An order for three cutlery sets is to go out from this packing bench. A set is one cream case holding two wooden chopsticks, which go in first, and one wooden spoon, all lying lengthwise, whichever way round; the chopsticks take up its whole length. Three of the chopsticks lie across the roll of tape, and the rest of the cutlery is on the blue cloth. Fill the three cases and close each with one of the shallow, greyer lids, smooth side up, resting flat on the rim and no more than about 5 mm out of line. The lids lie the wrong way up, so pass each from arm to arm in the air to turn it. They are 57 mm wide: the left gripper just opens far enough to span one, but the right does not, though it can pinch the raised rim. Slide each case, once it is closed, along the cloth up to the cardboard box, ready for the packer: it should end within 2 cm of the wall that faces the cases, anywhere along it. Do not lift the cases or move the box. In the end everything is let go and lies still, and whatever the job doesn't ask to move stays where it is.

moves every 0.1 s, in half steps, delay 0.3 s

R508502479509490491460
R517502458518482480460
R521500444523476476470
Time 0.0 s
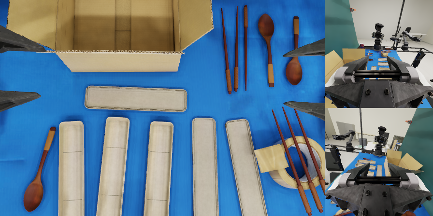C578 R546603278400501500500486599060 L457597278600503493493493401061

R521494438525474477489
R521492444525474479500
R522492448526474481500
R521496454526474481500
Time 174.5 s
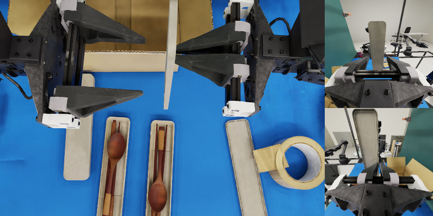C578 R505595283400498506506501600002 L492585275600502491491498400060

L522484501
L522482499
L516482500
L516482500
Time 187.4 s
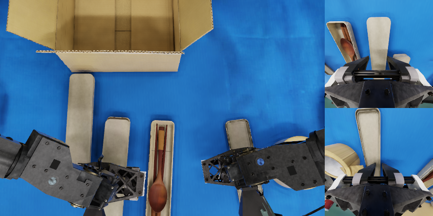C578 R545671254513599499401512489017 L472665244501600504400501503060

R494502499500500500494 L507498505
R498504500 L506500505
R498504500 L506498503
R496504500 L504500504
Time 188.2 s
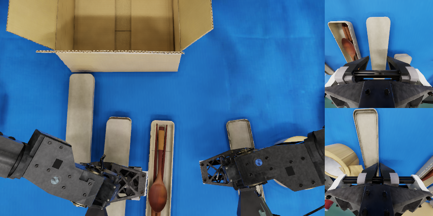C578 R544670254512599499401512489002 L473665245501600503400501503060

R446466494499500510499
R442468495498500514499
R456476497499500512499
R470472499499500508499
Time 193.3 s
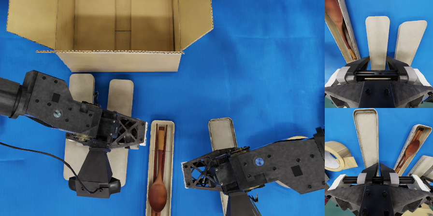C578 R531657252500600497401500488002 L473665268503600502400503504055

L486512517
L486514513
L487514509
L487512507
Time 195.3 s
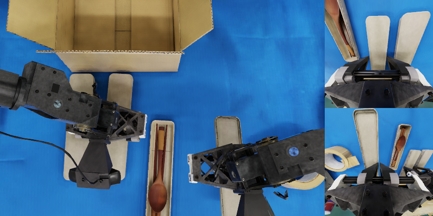C578 R531643252484598492401484504002 L473665271503600502400503503060

R511434525485530524499 L498452498499500494500
R511436527485532524499 L498450498499500492500
R511442527483532524499 L500432498496488485500
R510446531483532524499 L502418500493478477500
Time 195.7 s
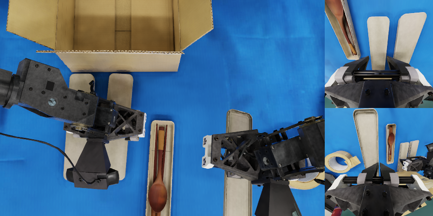C578 R532631254468594488407471521002 L473661271506600502400506503060

R506452535481532524499 L504410500489472473500
R506456535481532524499 L504412502487470472500
R502460534481532524499 L504416504485468472500
R502464534481530522499 L503418506483468472500
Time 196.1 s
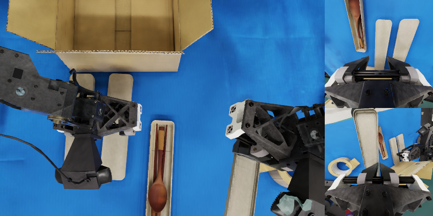C578 R534619259451586486419460542002 L473647271519598500402519492060

R500472534479530522499 L506422505481468472500
R498474536479530522499 L505424507481468472500
R496478536479530524499 L505428507481470474500
R494478536479530524499 L505430507481470474500
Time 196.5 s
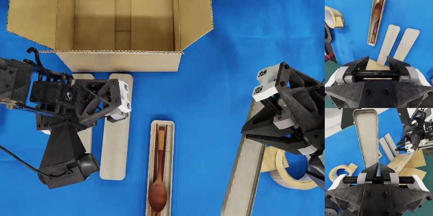C578 R534610264435575487436455562002 L474632271537593496410534472060

R490482535477528524499 L507434509479472473500
R486486537477526524499 L507436509477472473500
R482490536477526524499 L507440511477472473500
R478490536475526525499 L509442509475472473500
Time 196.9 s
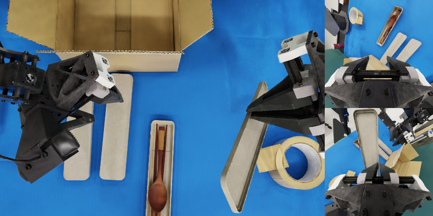C578 R533603269421561490456456578002 L475619271553584493424544452060

R474494533475524525499 L511444509475474473500
R470496533475524525499 L513446512475476473500
R464498532475522527499 L515450510473476473500
R460500530475518527499 L515454510473476473500
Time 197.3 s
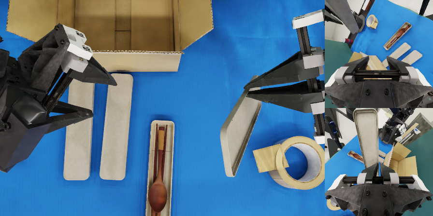C578 R530598275411544495477463590002 L476607272569572492442547433060

R451506527475516527499 L517458510471478473500
R447510526473516529499 L519458510471480473500
R437512523473512529499 L521464510471482473500
R433514521472510531499 L523470509471484473500
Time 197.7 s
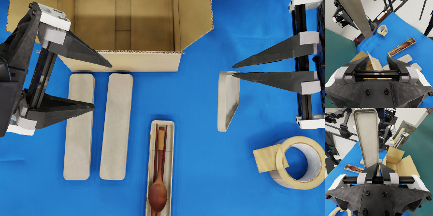C578 R523594279403526501494476597002 L477597273582557491461543419060

R428516516474506529499 L525472507469486472500
R428518510477504528499 L526478505470488476500
R443516506484502520499 L521486506478490483500
R466508502493502511499 L526490505478492481500
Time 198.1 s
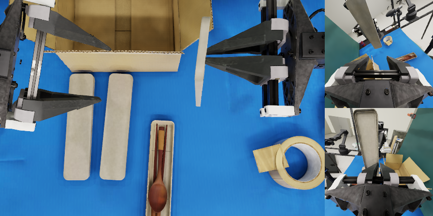C578 R512592282400506505504494600002 L480590275591540491477533408060

R484504502 L530490505474490477500
R490506501 L536492506471492474500
R492506499 L536498502472494479500
R492508499 L532504502478496483500
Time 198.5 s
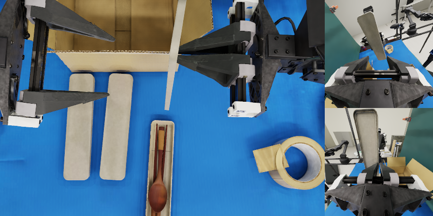C578 R506594283400498506506502600002 L483585275596525491486521403060

R492506499 L528508501481498488500
R494504499 L526510501485498488500
R496504500 L526512501487498490500
L526512501487498490500
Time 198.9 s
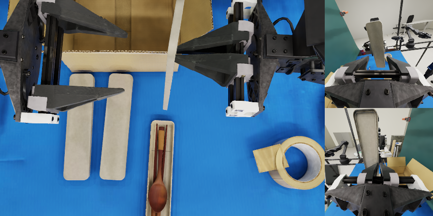C578 R505594283400498506506502600002 L487582276599511491491507401060

L524512499487500492500
L518512500493500495500
L512512499
L510514501
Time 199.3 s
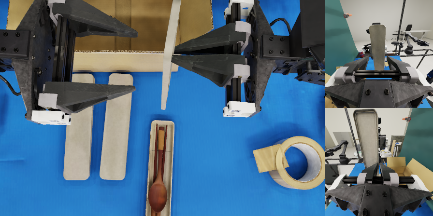C578 R505595283400498506506502600002 L490582276600502492492499400060

L510516501
L510516501
L506510501
L504506500
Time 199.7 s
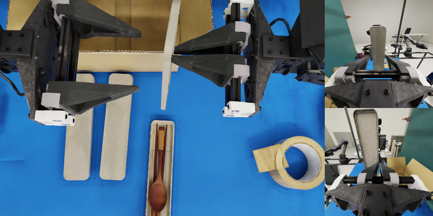C578 R505595283400498506506502600002 L491582276600501492492498400060

L502504498
hold
hold
hold
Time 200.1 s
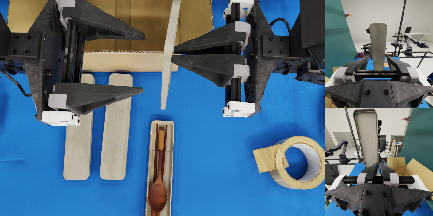C578 R505595283400498506506502600002 L492584276600502492492498400060

L506502499
L510502497
L515500494
L517496494498502498500
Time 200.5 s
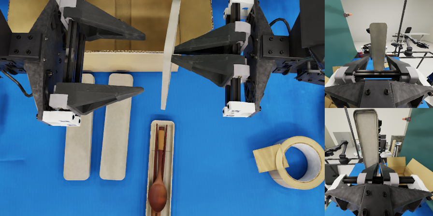C578 R505595283400498506506502600002 L492584276600502492492498400060

L519490492
L517484492
L511484493
L505482494
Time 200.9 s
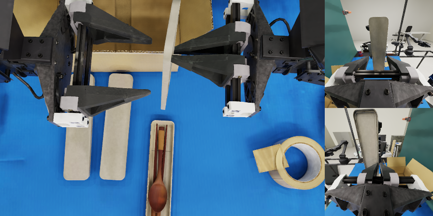C578 R505595283400498506506502600002 L494587276600503492492497400060

L502482496
L503482494
L503482494
L503486494
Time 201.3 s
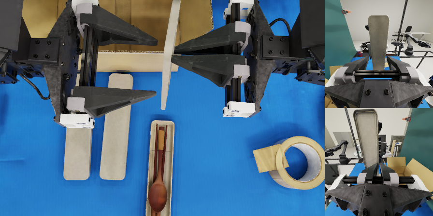C578 R505595283400498506506502600002 L495587276600503492492497400060

L500490496
L500496496
L498496498
hold
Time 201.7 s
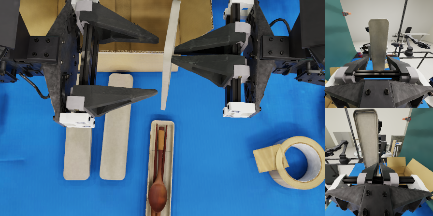C578 R505595283400498506506502600002 L496585276600502492492497400060

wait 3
L508498499
L514496498
L518500498
L516504500
L516506500
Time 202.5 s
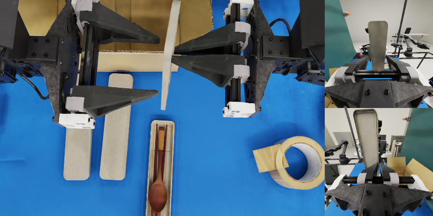C578 R505595283400498506506502600002 L497584275600501491491497400060

L518504498
L516504500
L512504501
L506506501
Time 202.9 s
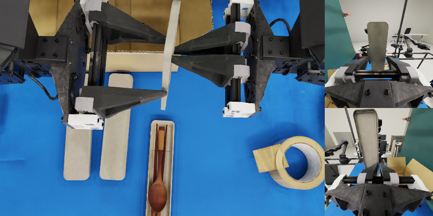C578 R505595283400498506506502600002 L499584275600501491491497400060

L504504500
hold
L502504500502500500483
L502502500502500500483
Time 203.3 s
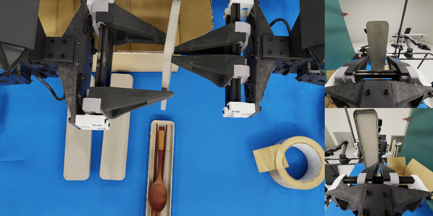C578 R505595283400498506506502600002 L500584275600501491491497400060

L500500500502500500490
L502504500502500500490
L502504500500500500490
L502504500
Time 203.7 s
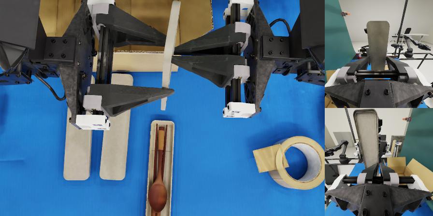C578 R505595283400497506506501600002 L501584275600501491491497400055

hold
hold
L500504500
hold
hold
hold
L500504500
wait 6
L500504500
hold
hold
hold
hold
hold
L502504502
hold
hold
R500498502500500500516
R500500502500500500516
R500500502500500500511
hold
hold
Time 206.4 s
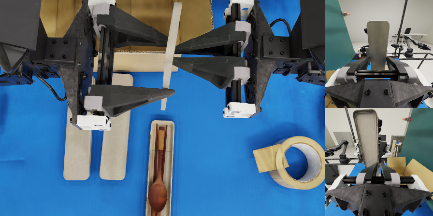C578 R505594283400497506506501600015 L501584275600501491491497400055

hold
hold
R530500499
R561500497
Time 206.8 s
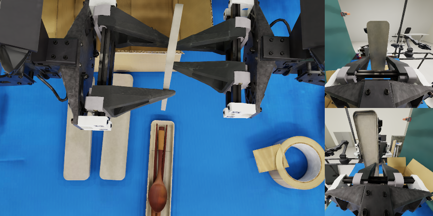C578 R505594283400497506506501600016 L501584275600501491491497400055

R573504498
R579510497 L483500488505504507490
R583514497 L468502478511506513490
R579516497 L461502473515508514490
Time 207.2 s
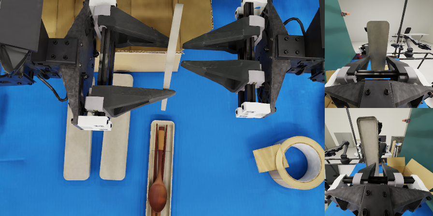C578 R512593283400496506506501600016 L501584275600501491491497400055

R579518495 L472510465518510518490
R581520495 L484516462522512521490
R575518495 L492514463520512520490
R573520494 L496506463520512518490
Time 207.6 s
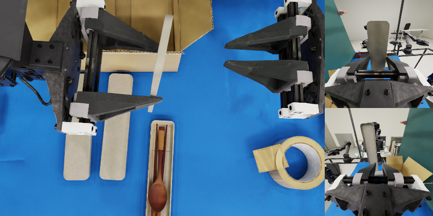C578 R525592282400495506506502600016 L496584271599509488487504401055

R577522493501498494500 L496504463522512519490
R571524492501498494500 L498504466522512517490
R541524495501498494500 L498512466526514519490
R515528496501498492500 L498522464530518524490
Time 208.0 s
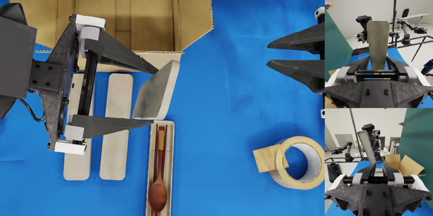C578 R539591282400495507506502600016 L495588265595525483479513403055

R500528496501498492500 L499530460531520528490
R498524496501498494500 L499534460529520529490
R498524498501500494500 L498538464529520529490
R496524498501500494500 L498540468529520527490
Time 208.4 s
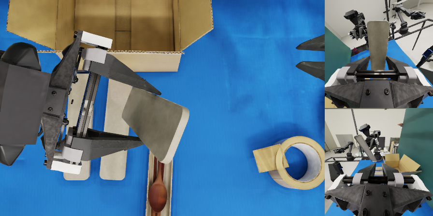C578 R545591282400494506506502600016 L494592259589541480467526409055

R496518498 L497544471529520527490
R496512496 L497544471529522527490
R498506498 L499548476529524527490
L499550478527524527490
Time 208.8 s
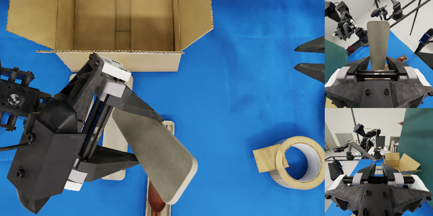C578 R545593282400496506506502600016 L494599254578559478452534420055

L498552480527524527490
L496554479527524527490
L494558481525524527490
L496558485525524527490
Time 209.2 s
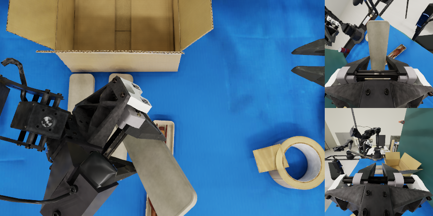C578 R545594281400497506506502600016 L493608251563575481435538435055

L495560487523526529490
L495560489523528529490
L495562491521528529490
L495560489521526529490
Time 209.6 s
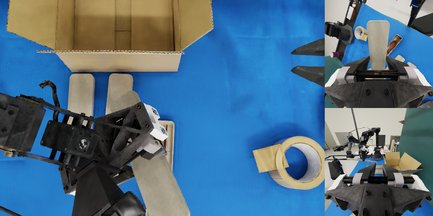C578 R545594281400497506506501600016 L492619249546587485419534452055

L495564491519526530490
L495564491519528530490
L494564495516528532490
L494564495516530532490
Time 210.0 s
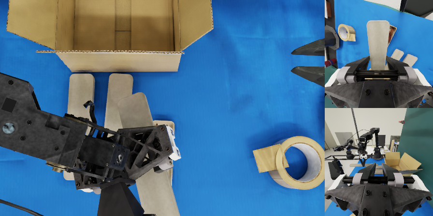C578 R545594281400497506506501600016 L492631249527596491408523470055

L494564497514530532490
L494558497513528530490
L496536496508518521490
L496528498504512515490
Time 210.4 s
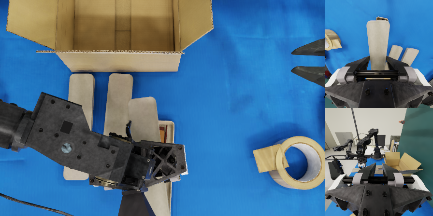C578 R545594281400497506506501600016 L491644249507600498401506489055

L496524498503508508490
L496522498501508506490
L498518496499506506490
L498512496500506504490
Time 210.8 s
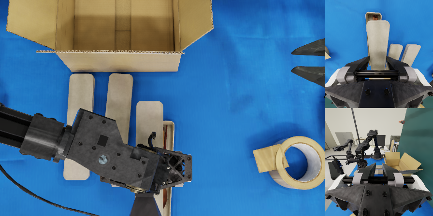C578 R545594281400497506506501600016 L491651249496600502400496497055

L498510496
L498508498500504502490
L498508498500504504490
L498508498502506504490
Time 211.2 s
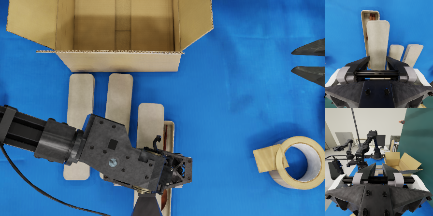C578 R545594281400497506506501600016 L491655249493600503400493500055

hold
L498496498
L498492496
L498490496
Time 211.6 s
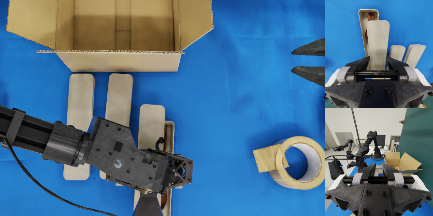C578 R545594281400497506506501600016 L491658249491600504400491501055

L498488496
L496490498
L498490498
L500490498
L500490498
L502490500
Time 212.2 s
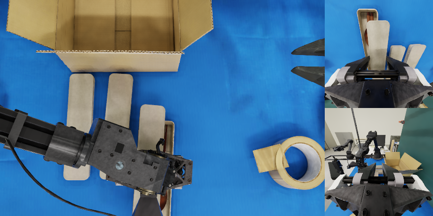C578 R545594281400497506506501600016 L491658249490599505401490502055

L502492498
L502494498
L500496498
hold
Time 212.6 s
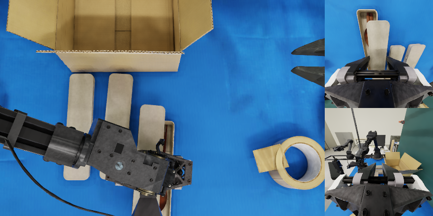C578 R545594281400497506506501600016 L491658249490599504401490503055

hold
hold
hold
hold
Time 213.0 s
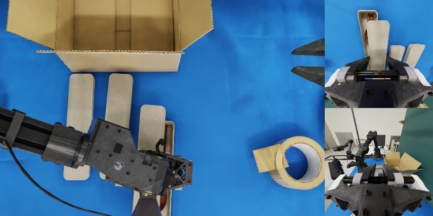C578 R545594281400497506506501600016 L491657249491599504400491503055

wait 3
L510504485497498494490
L520508468496498485490
L515508472495498487490
L515508472497500490490
L515510476497498490490
L515512476497496490490
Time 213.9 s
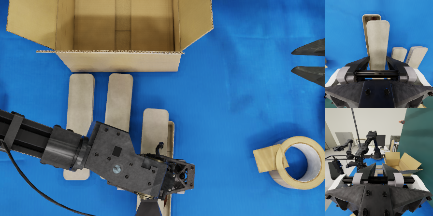C578 R545594281400497506506501600016 L494658245497600502400497503055

L508512481499498494490
L503520494
L500526502
L499528506
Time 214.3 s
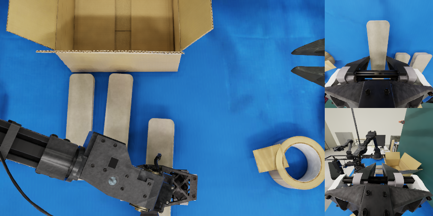C578 R545594281400497506506501600016 L496658241504600500400504502055

L495532506503498506490
L495536506503498506490
L495532506503498506490
L496530504501498506490
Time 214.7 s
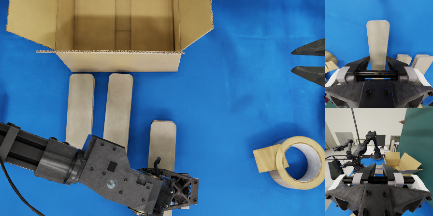C578 R545594281400497506506501600016 L496658240505600499400505503055

L496532504501498506490
L498528504
L499524506
L500520504
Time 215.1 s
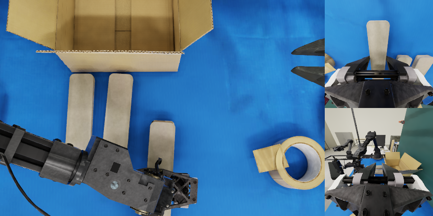C578 R545594281400497506506501600016 L496661240503600500400503503055

L500518504
L500518504
L500518504
L500512504
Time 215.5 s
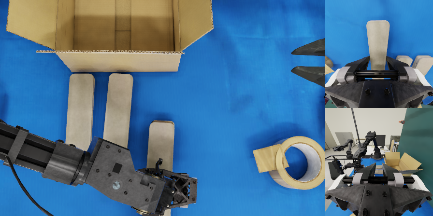C578 R545594281400497506506501600016 L496662240502600500400502503055

L500508504
L500504502
hold
hold
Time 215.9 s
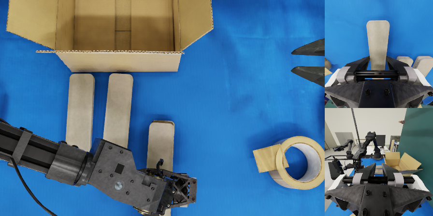C578 R545594281400497506506501600016 L496663241501600501400501503055

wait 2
L500498502500500498514
L500498502500498498508
L498500504502500500506
hold
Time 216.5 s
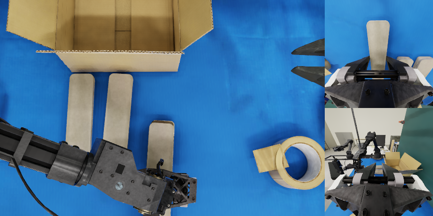C578 R545594281400497506506501600016 L496664240502600500400502502055

L496500502
hold
hold
hold
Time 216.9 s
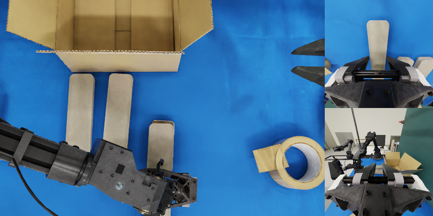C578 R545594281400497506506501600016 L496664241502600501400502502060

L502502500
L506506499
L510506499
L514508500
L520506498
L520506498
L516504500
L514502504
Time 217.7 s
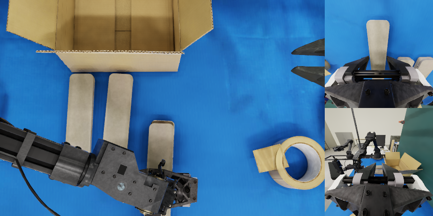C578 R545594281400497506506501600016 L497665240501600501400501502060

L512500501
L510500501
L510502503
L506500501
